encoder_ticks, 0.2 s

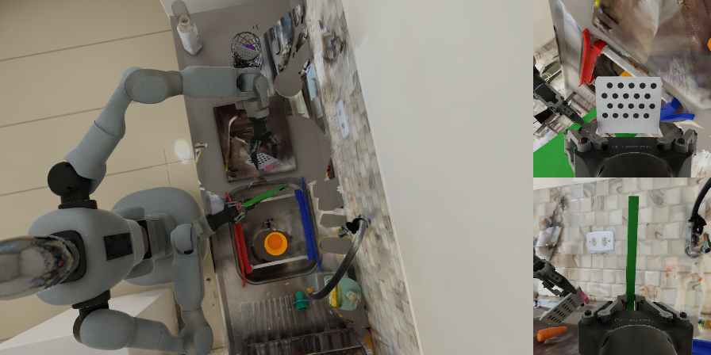R joints -22 64 -57 114 43 0 69, 529 59 162, 96 26 5, 26 -97 0, 12. L joints 140 48 -60 -56 72 -12 -76, 585 185 131, 0 -87 -49, 79 31 -54, 92. Camera 537 16 1456, 3 9 -100, 98 -19 1
1794,2771,1401,3345,2539,2045,2836,12,3646,2593,1364,1408,2864,1910,1183,92

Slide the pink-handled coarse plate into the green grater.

1794,2771,1401,3345,2539,2045,2836,0,3689,2601,1333,1444,2783,1852,1174,50
